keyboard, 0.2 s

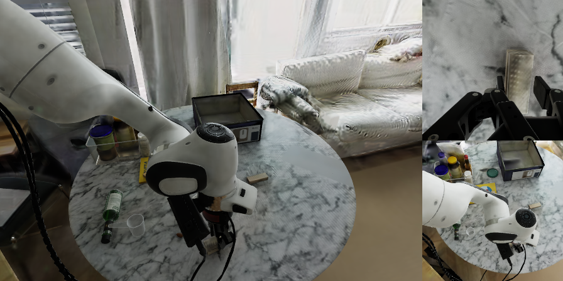R 6 570 357, -1 100 0, -44 0 90, 40. Camera 602, -1 57 82, 100 2 0

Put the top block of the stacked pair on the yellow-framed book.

> x40
